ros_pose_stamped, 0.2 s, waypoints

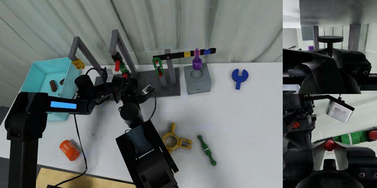R 528 118 125, 89 45 6, 5 -25 97, 16. L 565 127 70, 54 -83 -14, 84 54 -1, 13. Camera 165 -189 705, 45 32 -84, 20 -95 -26
right_pose: {position: {x: 0.5279, y: 0.1182, z: 0.1252}, orientation: {x: 0.428, y: 0.533, z: 0.663, w: 0.304}}
right_gripper: {position: 0.0157}
left_pose: {position: {x: 0.5650, y: 0.1265, z: 0.0701}, orientation: {x: 0.359, y: 0.666, z: -0.316, w: 0.573}}
left_gripper: {position: 0.0127}

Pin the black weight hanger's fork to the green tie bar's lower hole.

right_pose: {position: {x: 0.5289, y: 0.1171, z: 0.1233}, orientation: {x: 0.432, y: 0.532, z: 0.660, w: 0.306}}
right_gripper: {position: 0.0000}
left_pose: {position: {x: 0.5619, y: 0.1233, z: 0.0707}, orientation: {x: 0.367, y: 0.659, z: -0.324, w: 0.571}}
left_gripper: {position: 0.0000}
